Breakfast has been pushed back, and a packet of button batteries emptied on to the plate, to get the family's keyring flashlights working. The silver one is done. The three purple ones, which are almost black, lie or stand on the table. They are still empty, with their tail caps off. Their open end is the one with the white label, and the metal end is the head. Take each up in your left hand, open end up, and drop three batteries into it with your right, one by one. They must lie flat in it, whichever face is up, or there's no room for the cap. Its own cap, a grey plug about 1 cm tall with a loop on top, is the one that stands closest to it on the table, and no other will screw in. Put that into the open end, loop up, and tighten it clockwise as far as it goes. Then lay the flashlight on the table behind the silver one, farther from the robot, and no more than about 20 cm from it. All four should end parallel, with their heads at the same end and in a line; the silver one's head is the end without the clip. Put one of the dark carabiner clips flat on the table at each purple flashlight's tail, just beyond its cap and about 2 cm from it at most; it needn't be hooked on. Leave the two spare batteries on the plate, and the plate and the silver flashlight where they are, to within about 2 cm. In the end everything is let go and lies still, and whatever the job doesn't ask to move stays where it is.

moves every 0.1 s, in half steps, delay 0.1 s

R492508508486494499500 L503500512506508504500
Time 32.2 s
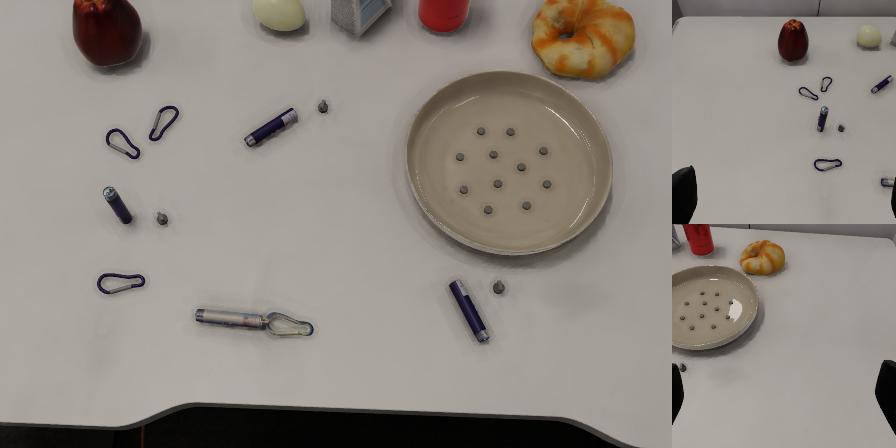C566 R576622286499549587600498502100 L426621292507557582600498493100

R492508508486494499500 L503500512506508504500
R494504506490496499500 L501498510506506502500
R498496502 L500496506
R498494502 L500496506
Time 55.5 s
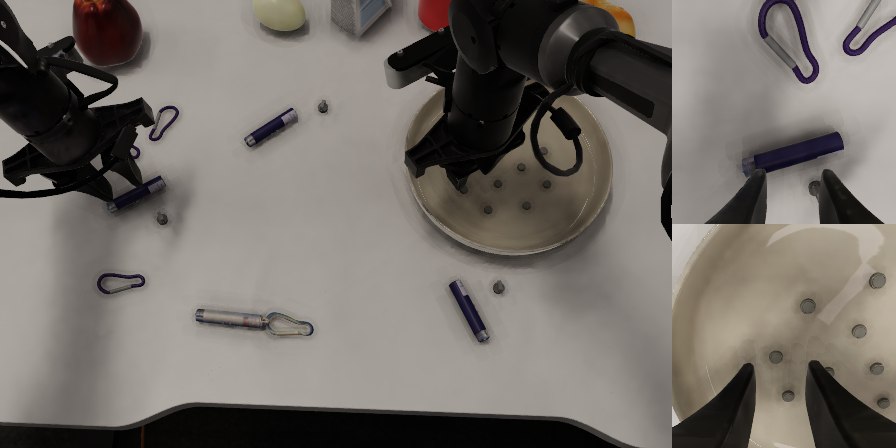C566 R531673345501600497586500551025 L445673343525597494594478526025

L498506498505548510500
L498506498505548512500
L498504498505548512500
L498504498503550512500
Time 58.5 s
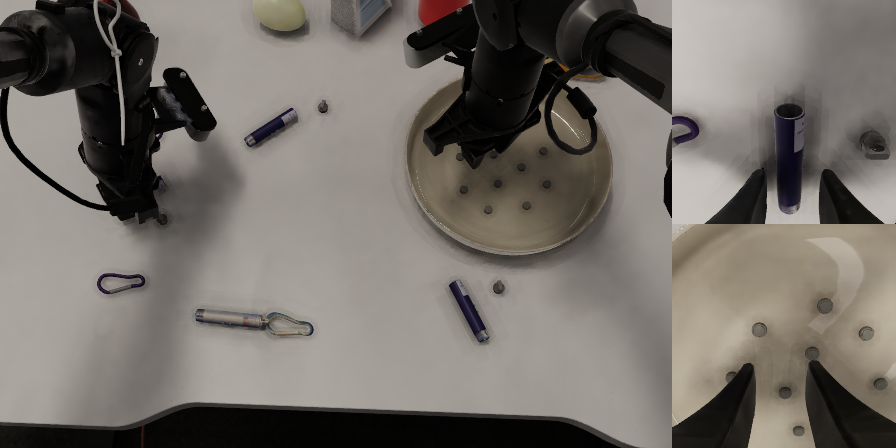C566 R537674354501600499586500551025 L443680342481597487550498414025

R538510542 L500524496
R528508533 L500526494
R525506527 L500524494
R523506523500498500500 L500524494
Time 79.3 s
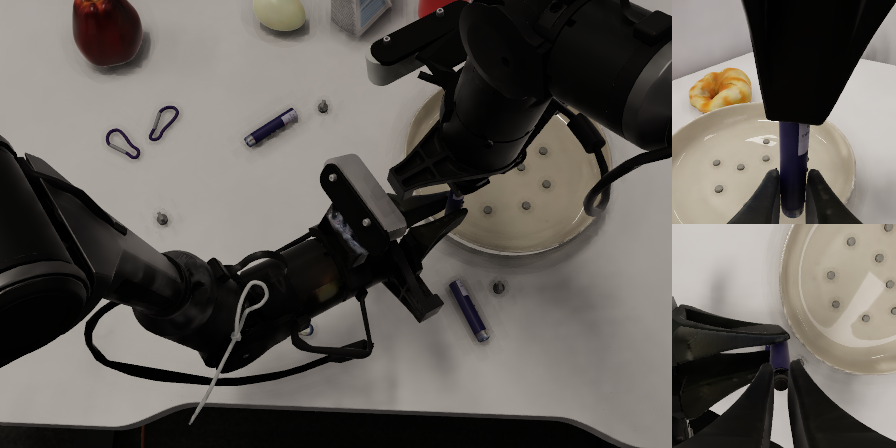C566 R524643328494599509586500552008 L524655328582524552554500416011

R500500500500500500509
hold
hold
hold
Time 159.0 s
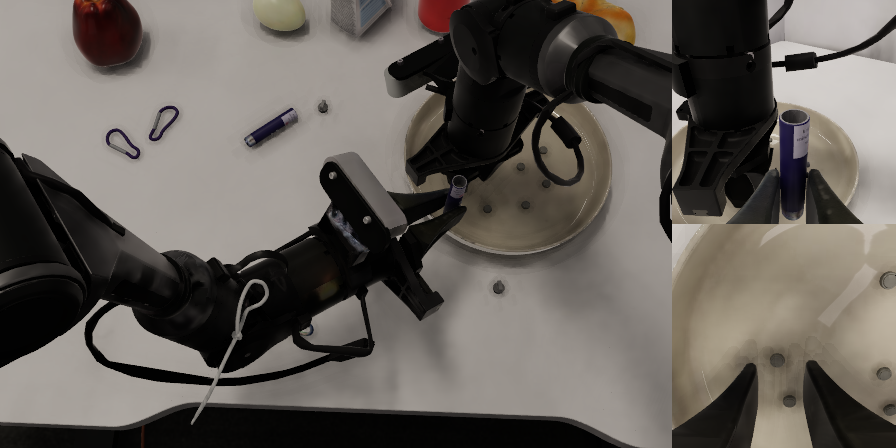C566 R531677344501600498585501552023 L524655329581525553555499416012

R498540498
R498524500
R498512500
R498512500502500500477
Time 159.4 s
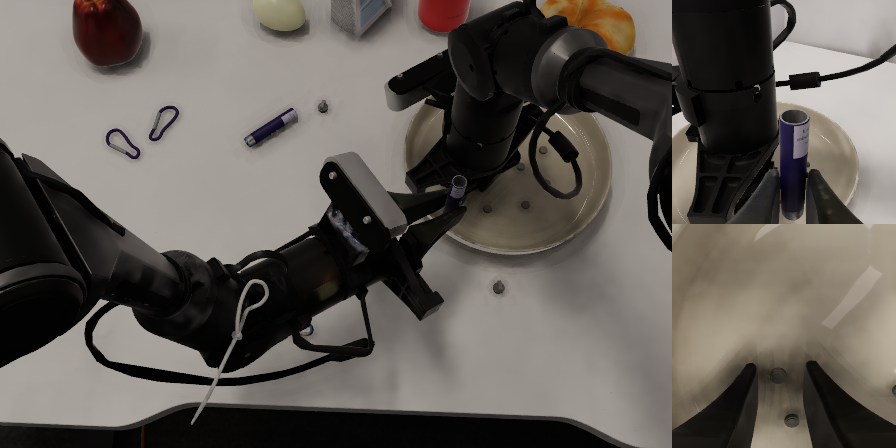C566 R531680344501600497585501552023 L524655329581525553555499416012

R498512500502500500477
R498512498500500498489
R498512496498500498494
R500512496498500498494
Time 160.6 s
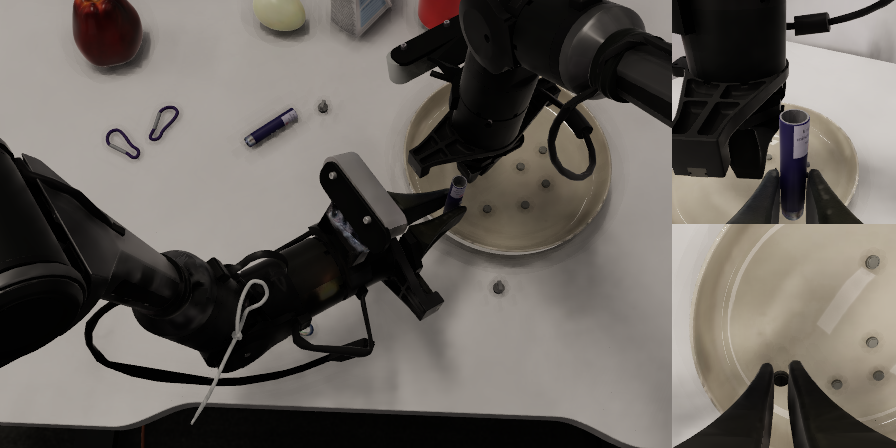C566 R530660342498600503585500552007 L524655329581525553555499416012

R499352452515500509494
R497394450510500505494
R493434452506500504494
R492466456
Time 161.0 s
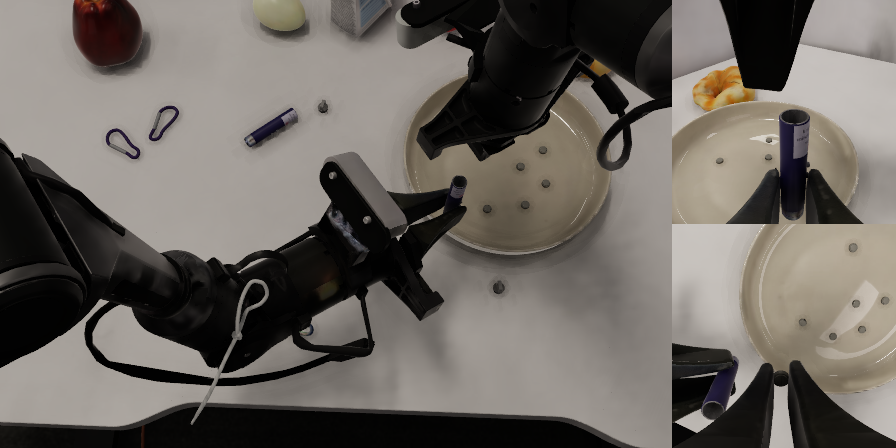C566 R529643335494599510585500553007 L524655329581525553555499416012

R494478464
R494478472
R499478480
R499480484
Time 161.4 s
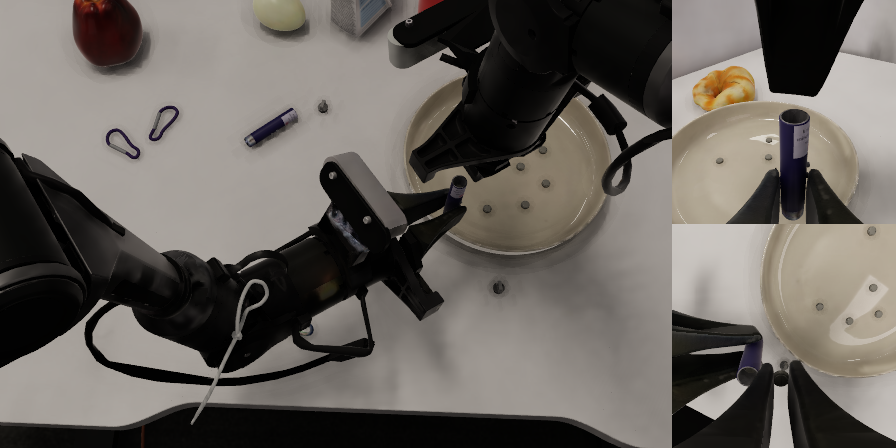C566 R527643331494599509585501553007 L524655329581525553555499416012

R499484484504500500494
R497486480
R497488480
R497484488
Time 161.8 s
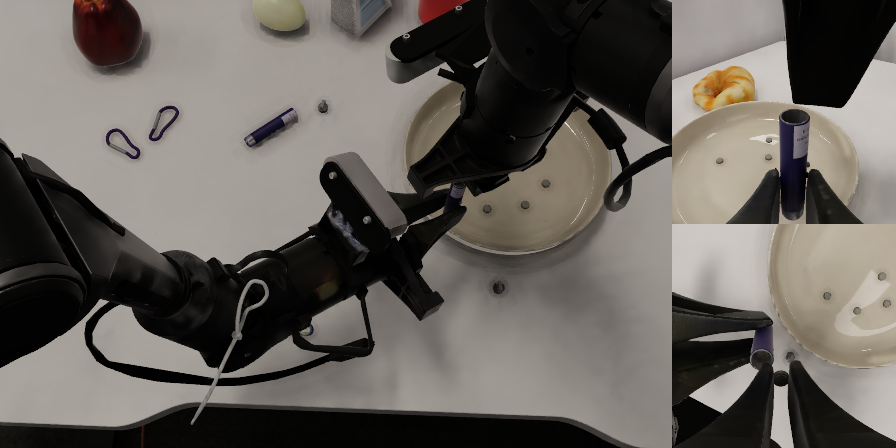C566 R527643327495600507585501553007 L524655329581525553555499416012

R498482496
R498482502
R498482504
R500482504
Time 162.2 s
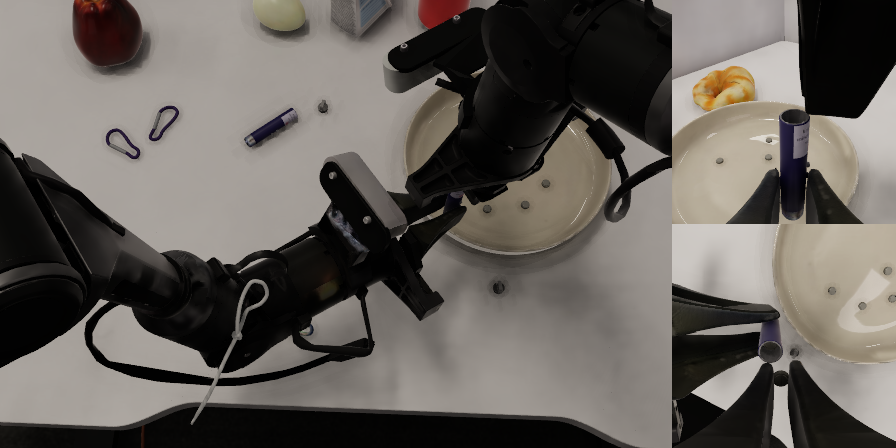C566 R527643326495600508585500552007 L524655329581525553555499416012

R500484502
R500488502
R498492502
R498496500
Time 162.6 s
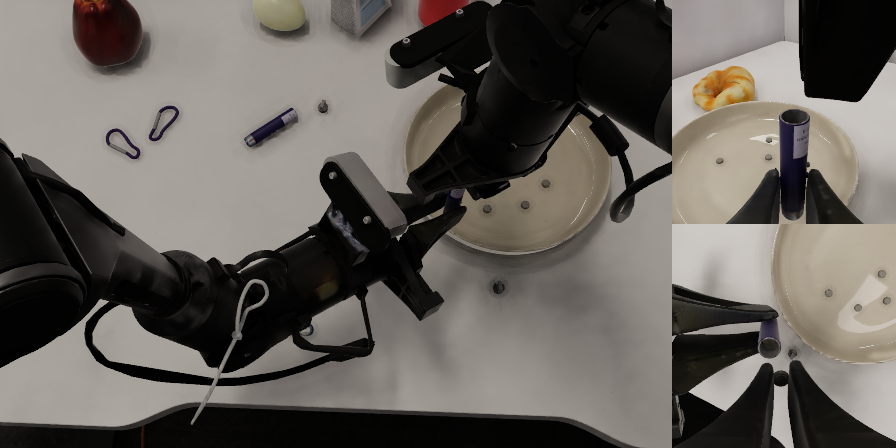C566 R527642327494599510585500553007 L524655329581525553555499416012

hold
hold
hold
hold
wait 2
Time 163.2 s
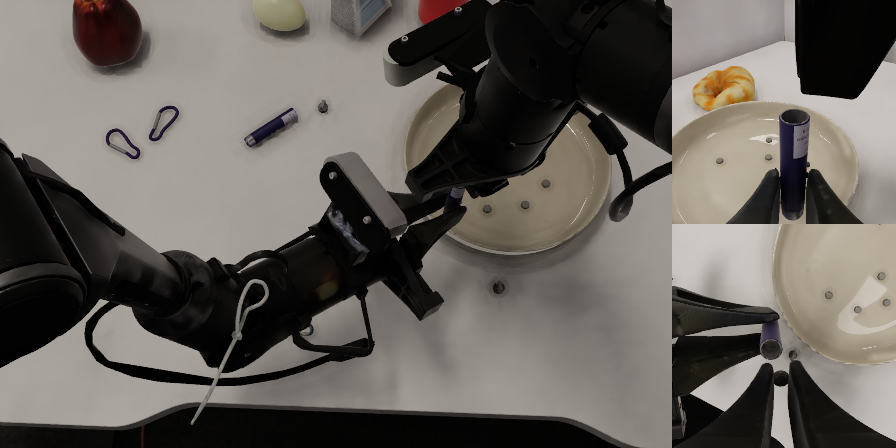C566 R527641327494599510585500553007 L524655329581525553555499416012

hold
R496504504
R492508506
R488510509
R492512504
R492516506
R490516507
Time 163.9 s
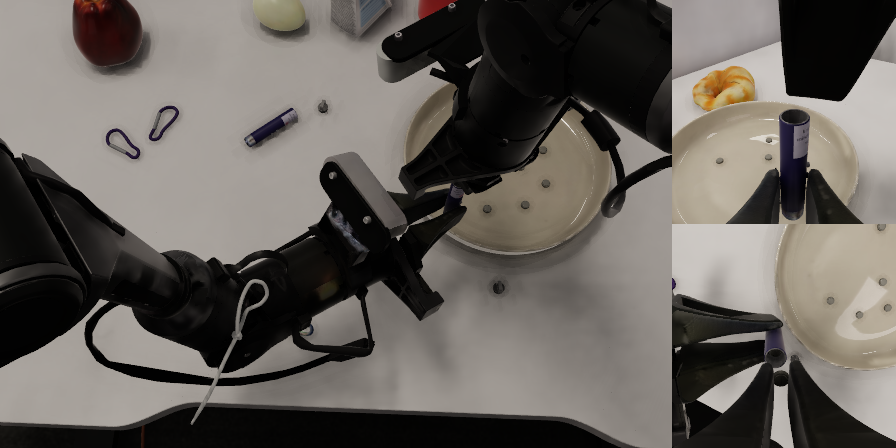C566 R525641328494599510585500553007 L524655329581525553555499416012

R490516509
R492514506
R496510504
R496508504
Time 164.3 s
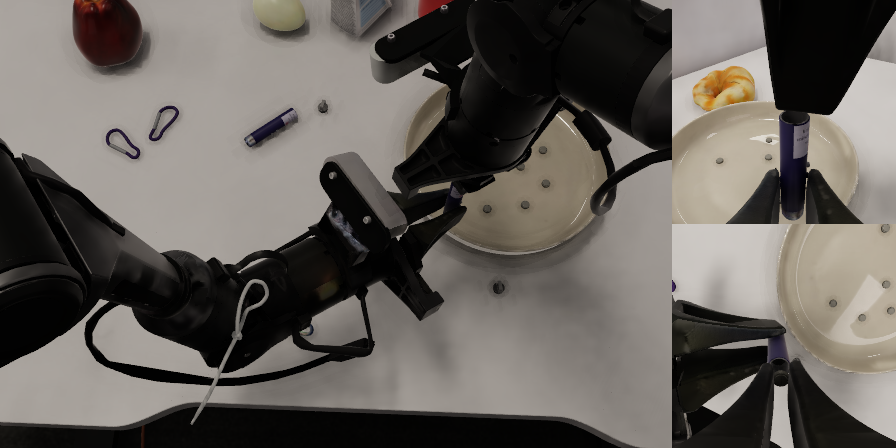C566 R525642328494599510585500552007 L524655329581525553555499416012

R496508504
R496508504
R498506502
R498504502
hold
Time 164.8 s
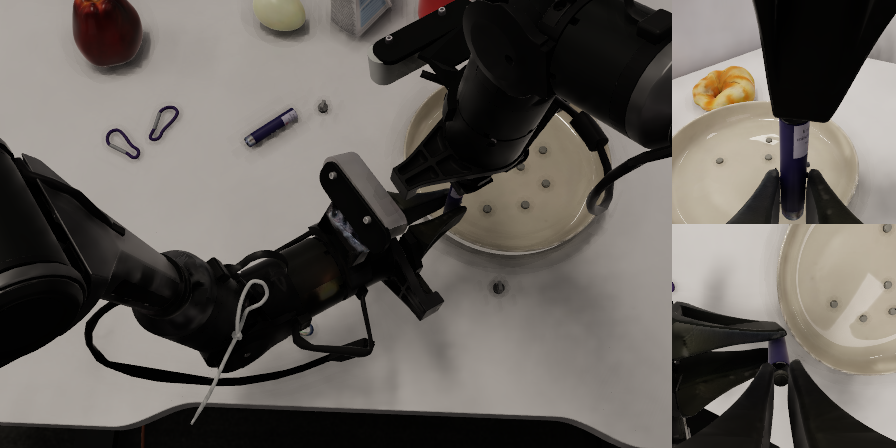C566 R524643328494599510585500553007 L524655329581525553555499416012

hold
hold
hold
R500500500498502500514
R500500500500502500512
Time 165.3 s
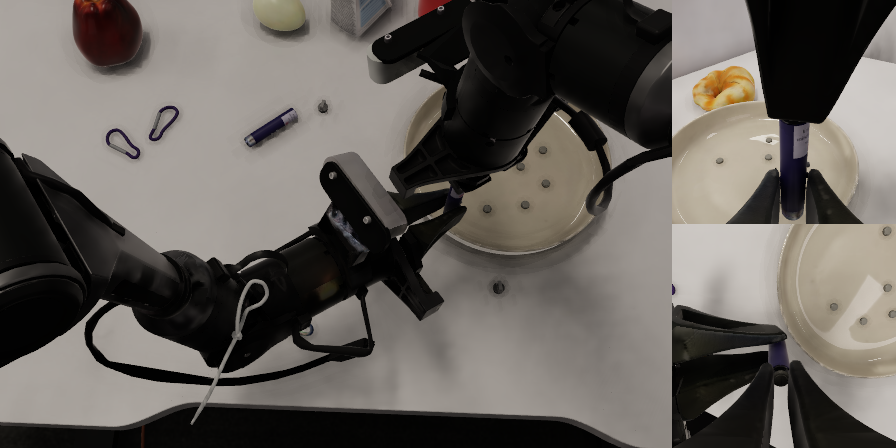C566 R524643329494599510585500552009 L524655329581525553555499416012

R500500500500500500509
hold
hold
hold
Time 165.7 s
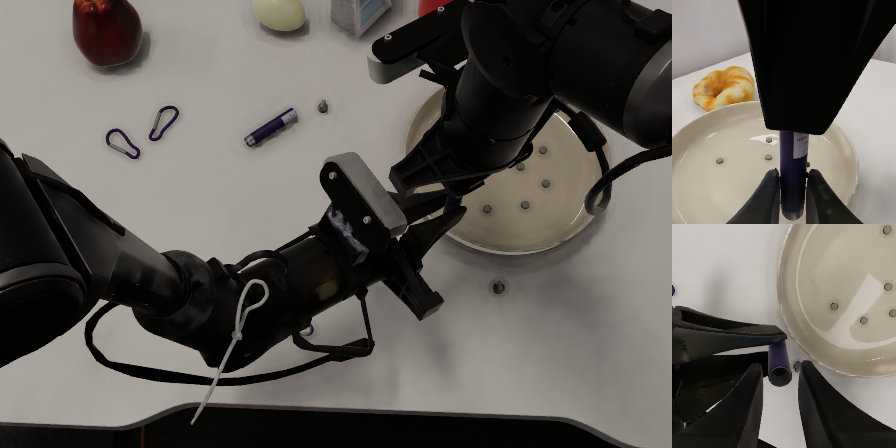C566 R524644329494599510585500552018 L524655329581525553555499416012

R512484503
R522470507
R545482520498500500500
R566498530
R576516536494500498500
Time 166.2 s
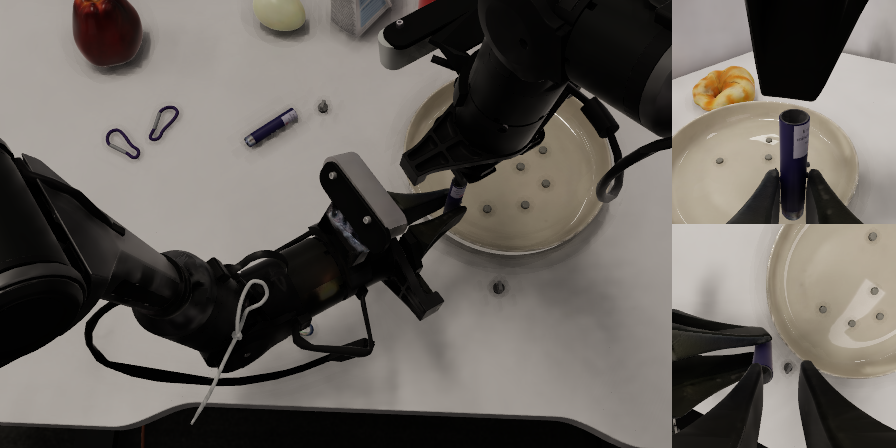C566 R529642333494599511585499552018 L524655329581525553555499416012

R562542527492500496500
R547568515488498495500
R537584512486498495500
R524566507490500497500
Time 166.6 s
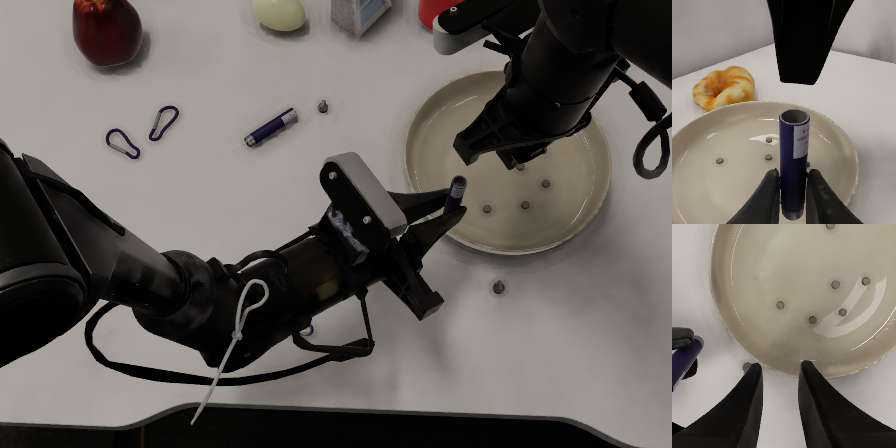C566 R538649337497600506585499552018 L524655329581525553555499416012

R524566507490500497506
R522570507490500497506
R525576509490500497500
R522562505492500496500
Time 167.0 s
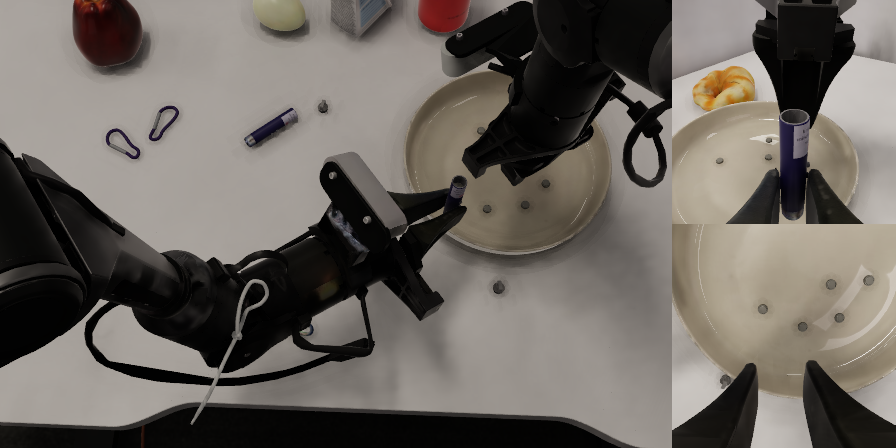C566 R541660339499600502585500552023 L524655329581525553555499416012

R518552503494500498500
R516546501
R516542501496500500500
R514538499
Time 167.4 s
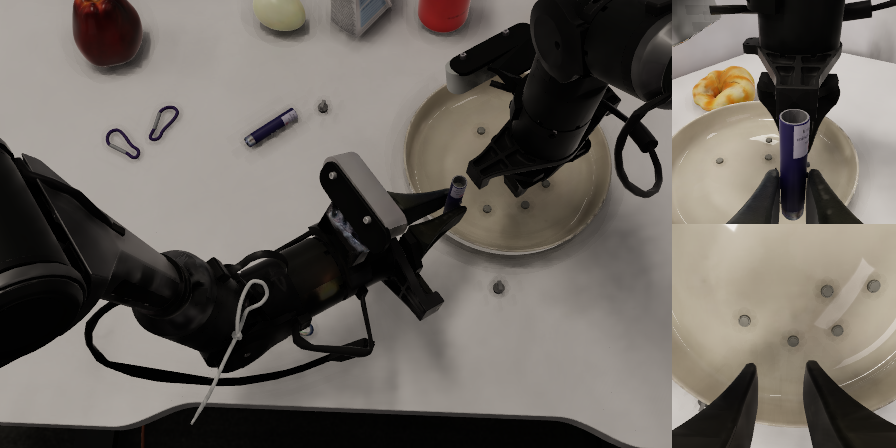C566 R543667340500600500585500552023 L524655329581525553555499416012

R512532497494500500500
R510524495
R508522496
R508520498
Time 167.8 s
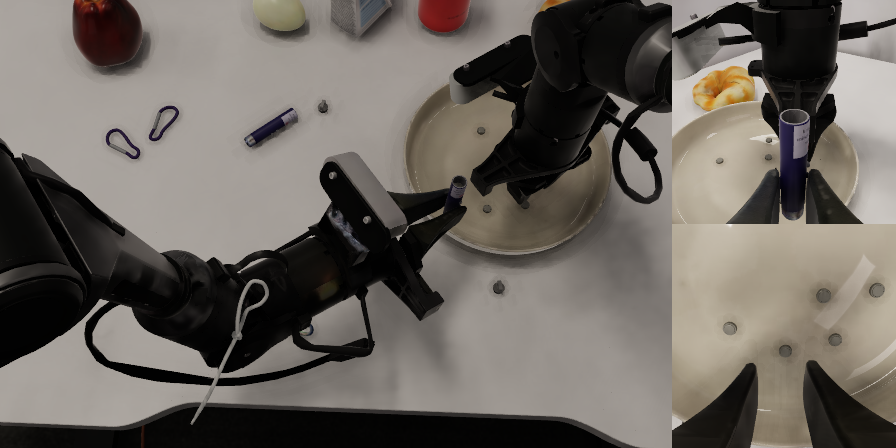C566 R545671340501600499585500553023 L524655329581525553555499416012

R508522498
R508524496
R506518494
R506512494
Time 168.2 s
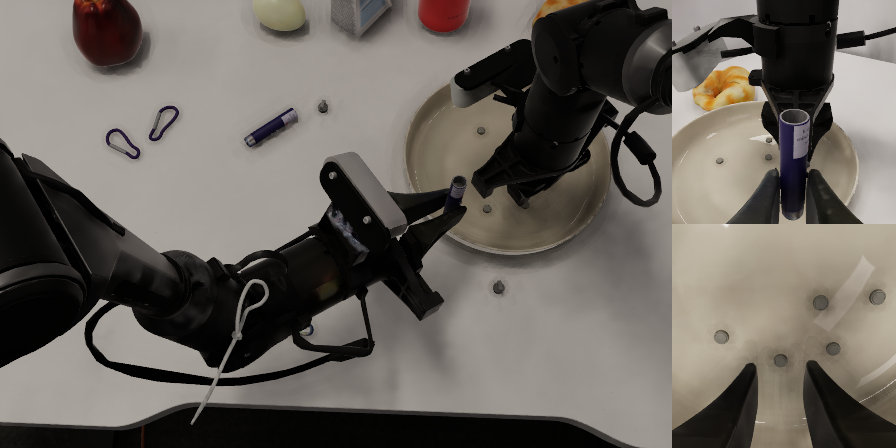C566 R545674341501600499585500553023 L524655329581525553555499416012

R506508494
R504506494
R504506494
R504506492
R504506494
R502504496
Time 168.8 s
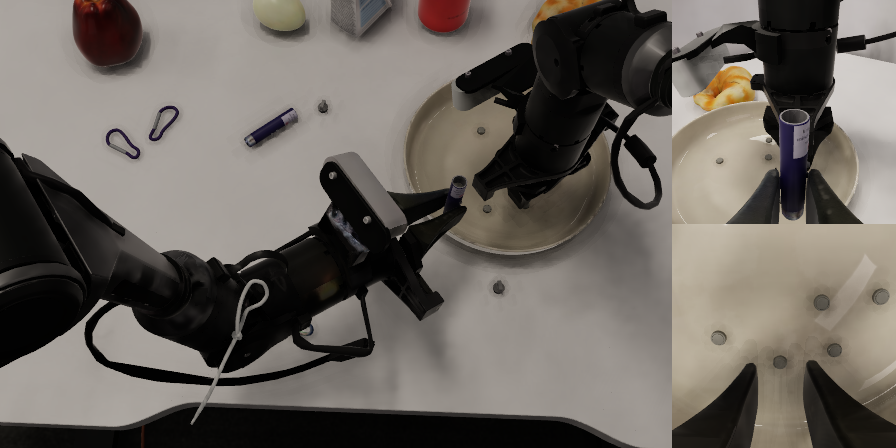C566 R545674340500600498585501552023 L524655329581525553555499416012

hold
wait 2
R502518498
R502536498
R502542496
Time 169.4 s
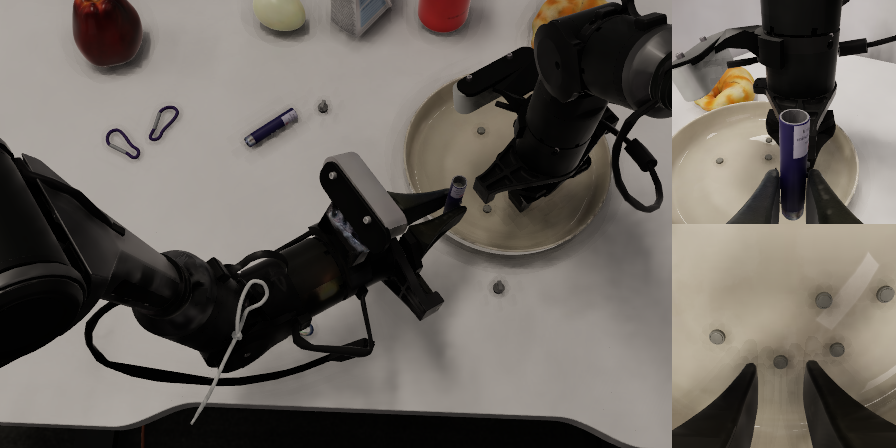C566 R546677340500600497585501552023 L524655329581525553555499416012

R502536498
R500520500
R500512502
R500512502502500500477
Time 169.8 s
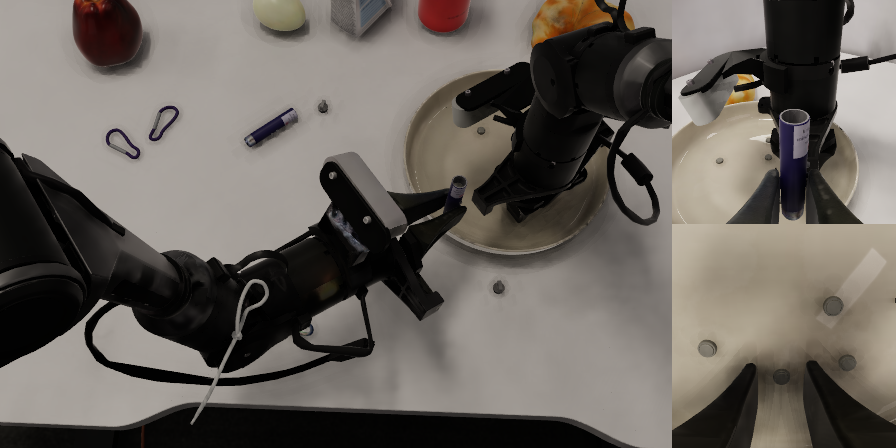C566 R546680339500600497585501552023 L524655329581525553555499416012

R500512502502500500477
R500512498500500498489
R500510494498500498494
R500510494498500498494
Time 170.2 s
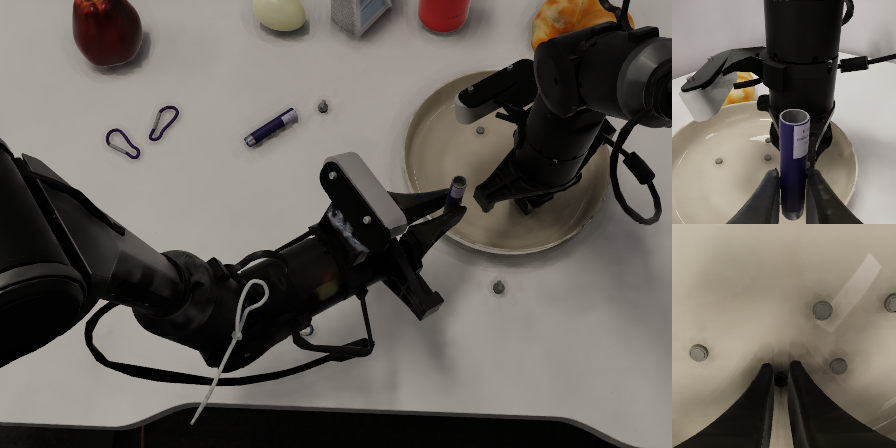C566 R546680341500600499586501552007 L524655329581525553555499416012

R500510494498500498494
R498492492
R496472492
R491434486
R483396483502500500494
R475370475506500502494
R469362474510500503494
R466362470512502505494
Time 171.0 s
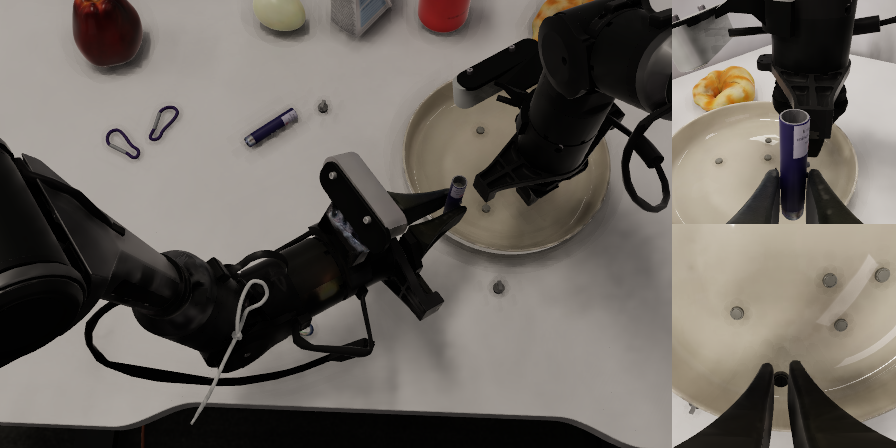C566 R543664337499600501585501552007 L524655329581525553555499416012

R468364468512502507494
R460374466512502507494
R452384463512502507494
R452424467508502506494
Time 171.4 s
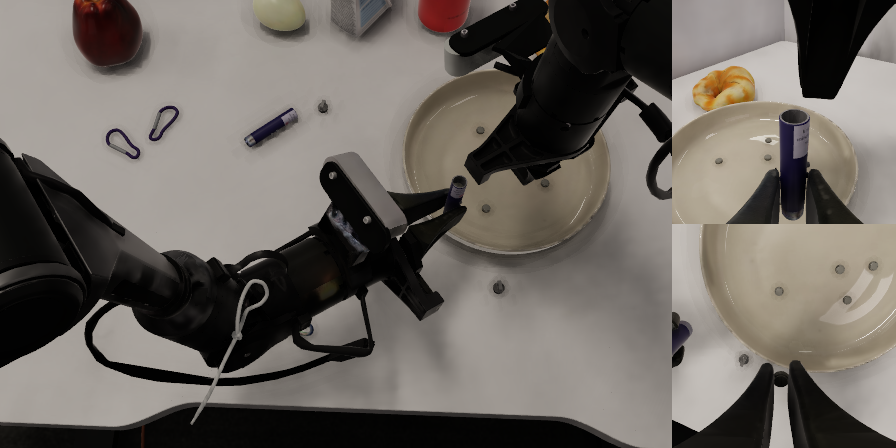C566 R537645332495600508585500553007 L524655329581525553555499416012

R461458474504502504494
R469480484
R475486487
R479486491
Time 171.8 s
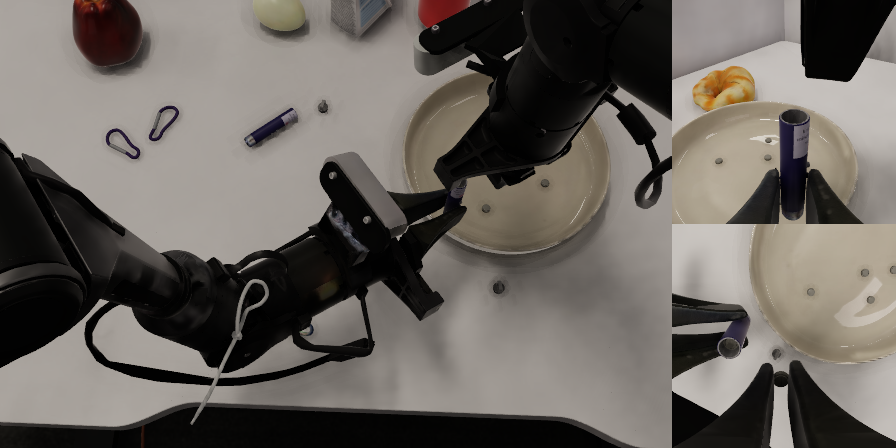C566 R531642329493599509585501552007 L524655329581525553555499416012

R486486495
R488488495
R486490495
R484492495
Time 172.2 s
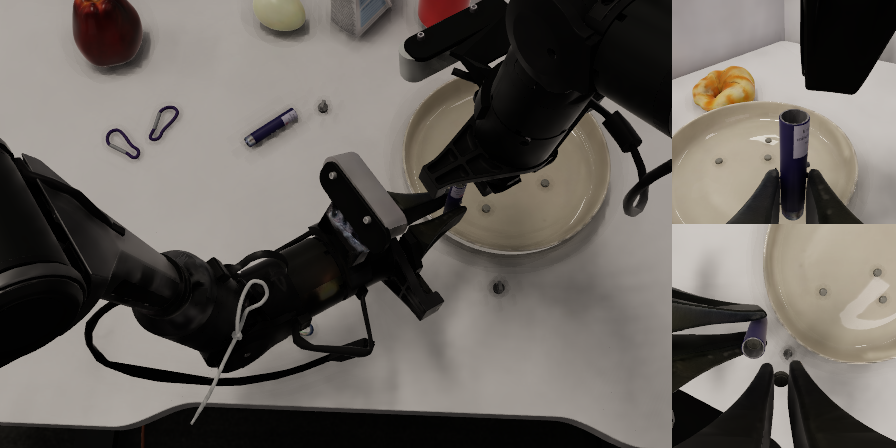C566 R528642327493599509585502552007 L524655329581525553555499416012

R488492497
R494490498
R496488502
R498488502
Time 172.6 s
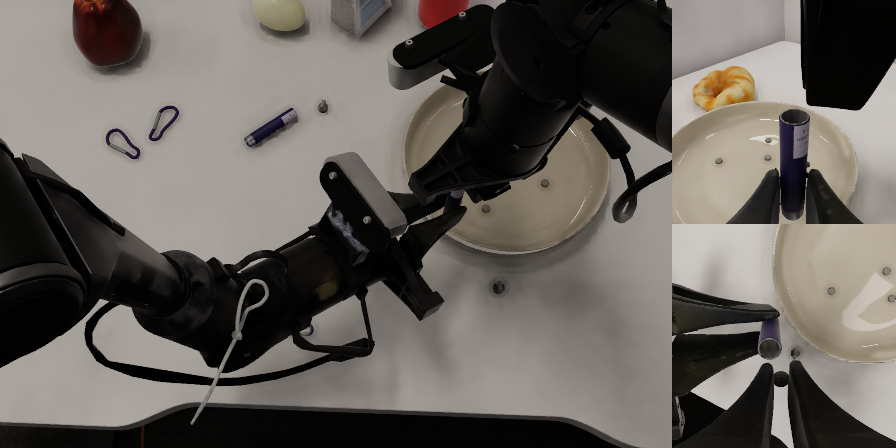C566 R527643326493599508585502552007 L524655329581525553555499416012

R498488502
R498488502
R500490502
R500494500
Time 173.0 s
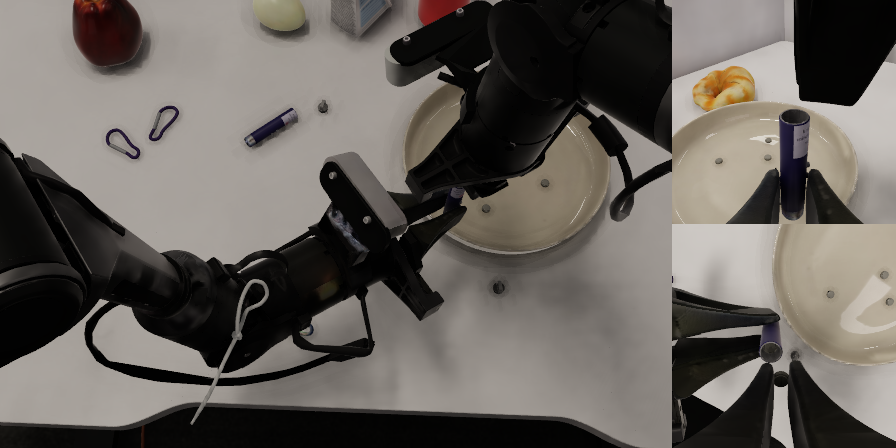C566 R527642327493599510585501552007 L524655329581525553555499416012

R502496498
hold
hold
hold
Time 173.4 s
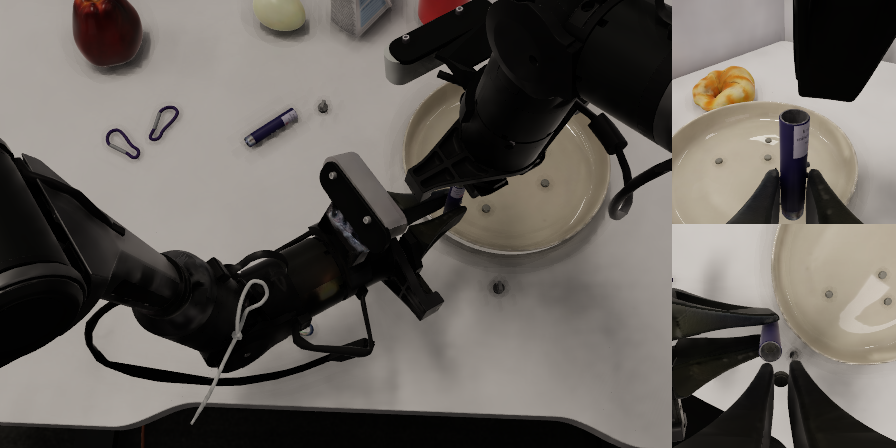C566 R527642327494599509586501552007 L524655329581525553555499416012

hold
R496500502
R490504507
R488508507
R486512509
R486518507
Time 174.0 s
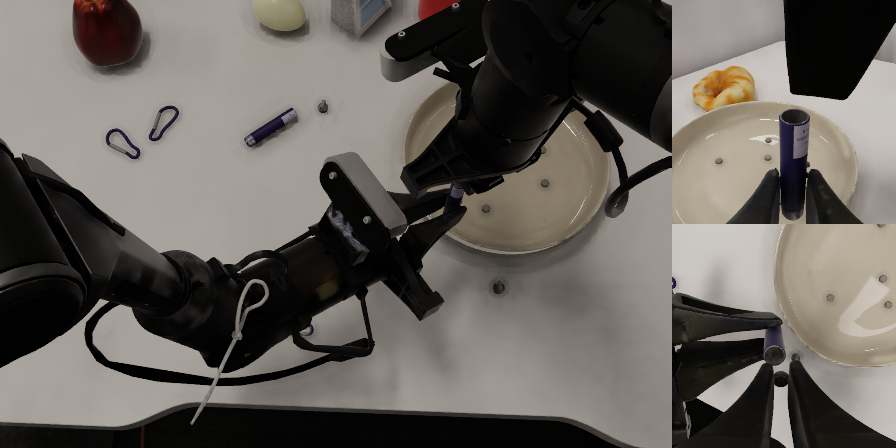C566 R525642327493599510586501552007 L524655329581525553555499416012

R490516507
R494512504
R496508504
R498506504
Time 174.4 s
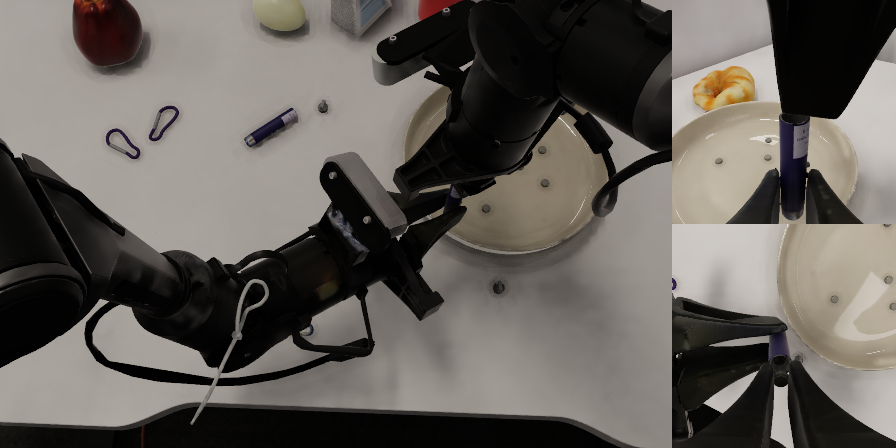C566 R525643328494599509586501552007 L524655329581525553555499416012

R498506504
R498504504
R498504504
R498502504
hold
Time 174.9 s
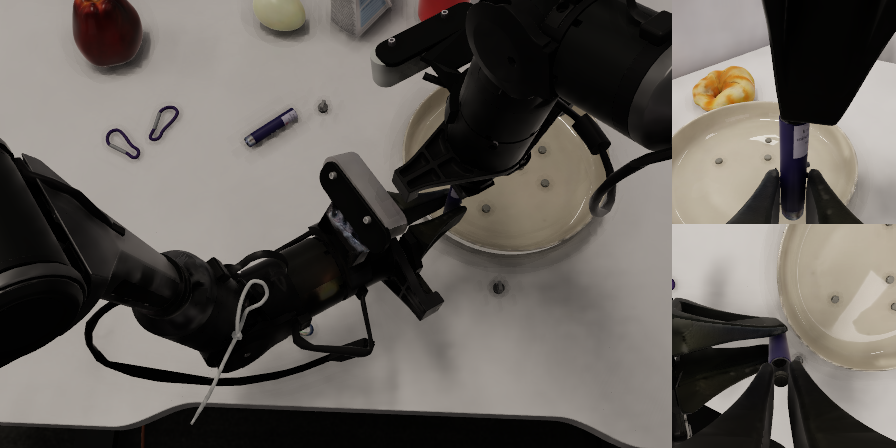C566 R525643328494599509586500552007 L524655329581525553555499416012

hold
hold
hold
R500500500
R500500502
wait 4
R500500500502500500514
R500500500502500500512
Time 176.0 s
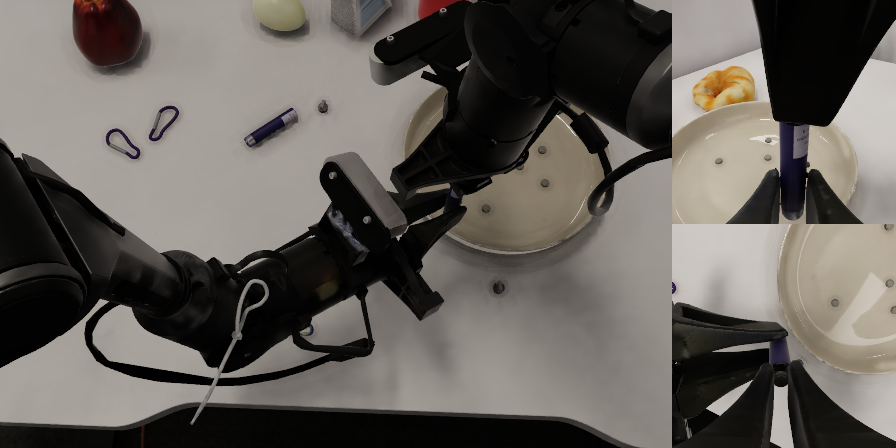C566 R524643328494599509586501552008 L524655329581525553555499416012

R500500500502500500509
hold
hold
hold
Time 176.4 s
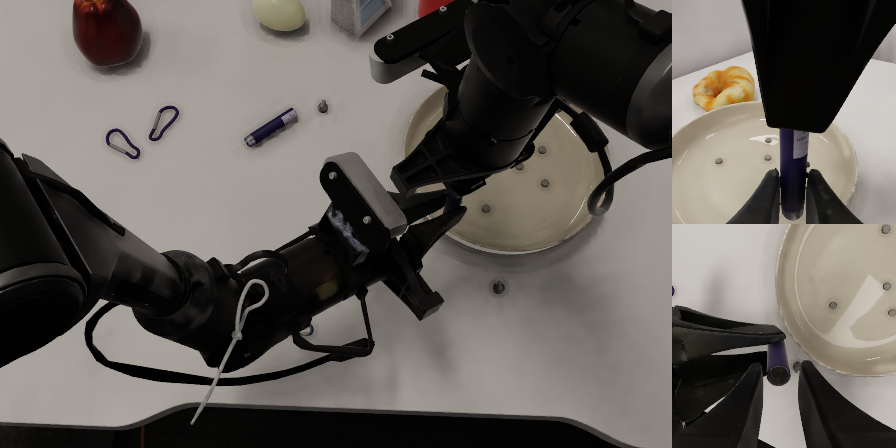C566 R524643329494599510586500552018 L524655329581525553555499416012

R507484490
R517468481
R532494470496508498500
R546528461492516496500
R548550459488518497500
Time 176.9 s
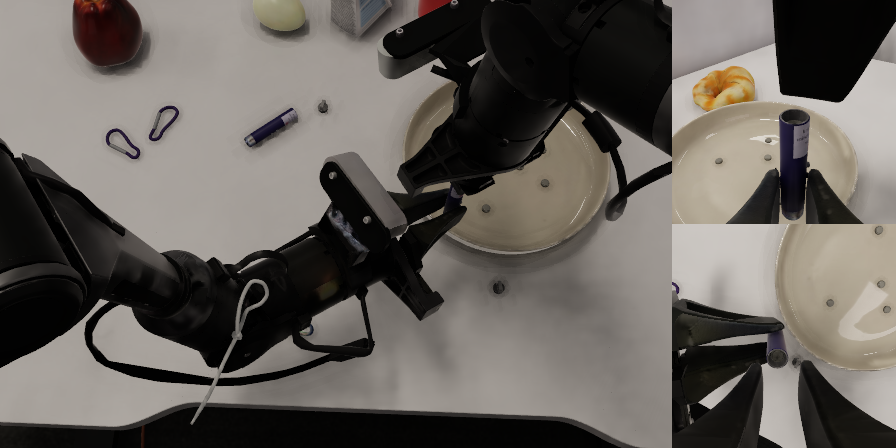C566 R527642325494599510587500550018 L524655329581525553555499416012

R539564472488526497500 L486492507500496500490
R527570482490532499500 L473486516500494500490
R515564489492530498500 L469484518500492500490
R515574489490532497500 L459484520498490502490
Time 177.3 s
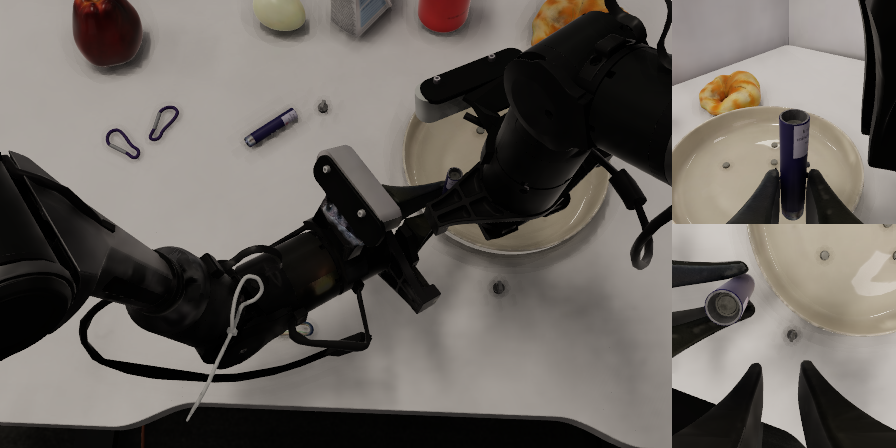C566 R533652321498600505593500537018 L522653331580523555557500418012

R515576487488532497500 L457486520498490502490
R517574487490530497500 L457488518498490502490
R514550491492520498500 L471496512498494502490
R512542493494514498500 L478498505
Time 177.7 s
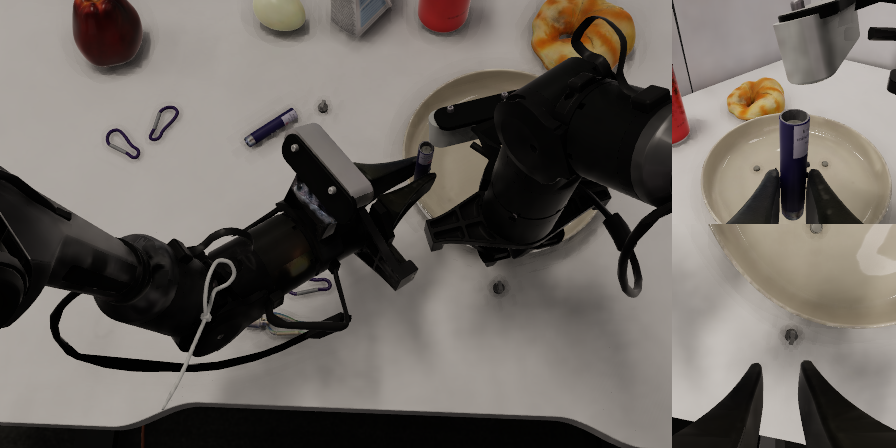C566 R535663319500600501597499523018 L516649335577523560561500421012

R510538493496510498500 L482500503498496502490
R510540491496510500500 L484500503
R510536491496508500500 L486502501
R510530493496508498500 L486502503
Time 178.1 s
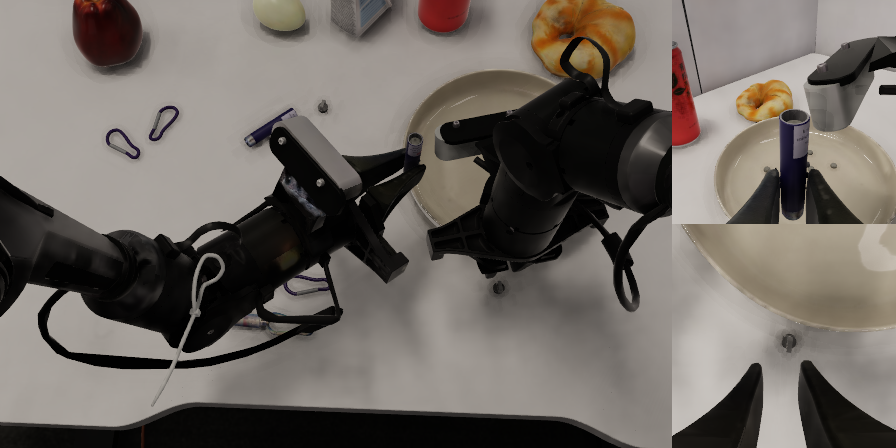C566 R536668319501600500598499520018 L515648335576522560562500422012

R508524494496506498500 L486504501
R508522494496506500500 L490506499
R510522493 L494506496
R510524493 L496508494
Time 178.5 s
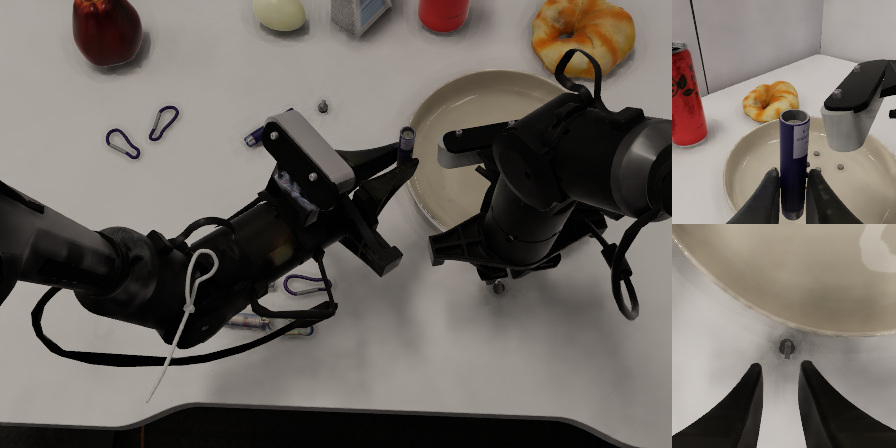C566 R536671318501600500598499518018 L513648336576522561563500422012

R508522494 L496508494
R506518494 L496506494
R506512494 L496506496
R506508494 L498504498
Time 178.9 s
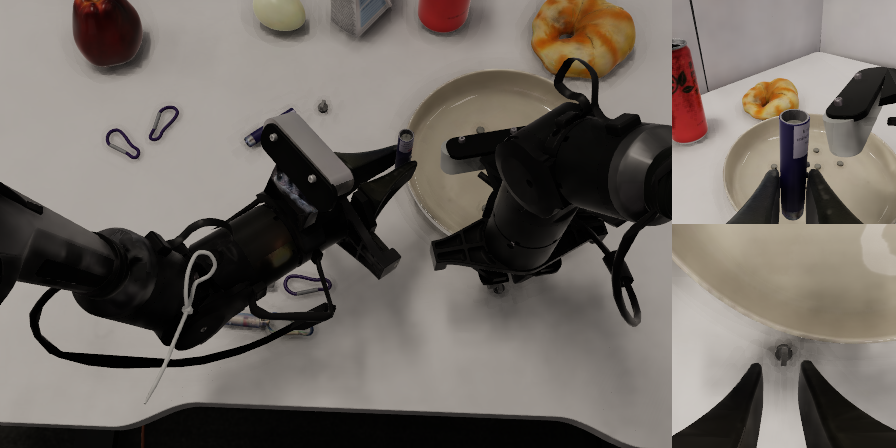C566 R537673318501600500598499517018 L513648336576523561563500422012

R506506494
R504506494
R504506494
R504506494
R504504496
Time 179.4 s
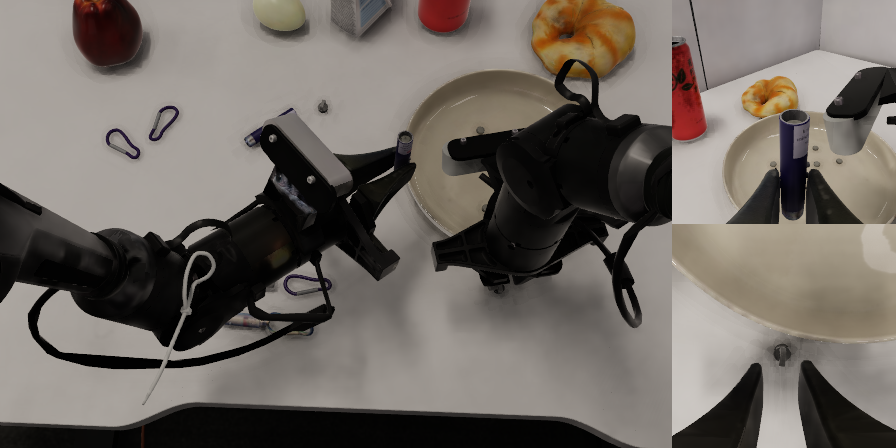C566 R537673318501600499599499516018 L513649336576524561563500422012

hold
hold
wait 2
R500510498500502498500
R500518498500506498500
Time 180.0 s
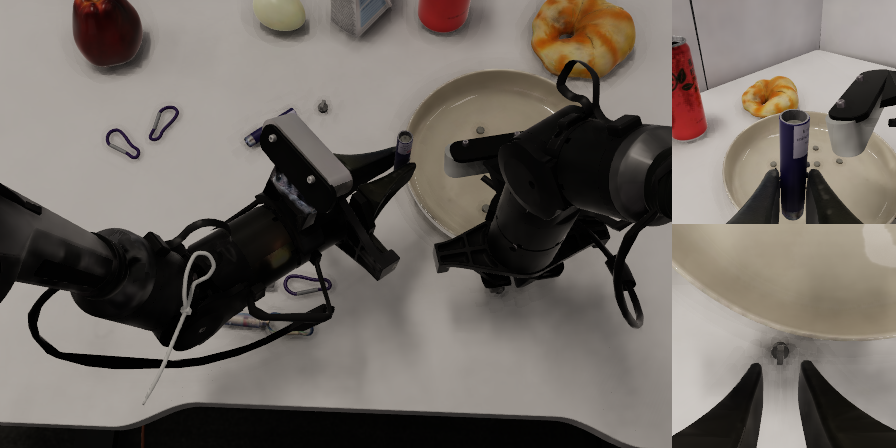C566 R537674318501600499599499516018 L513649336576524561563500422012

R500522498500508500500
R500520500500508500500
R498514500
R498512500
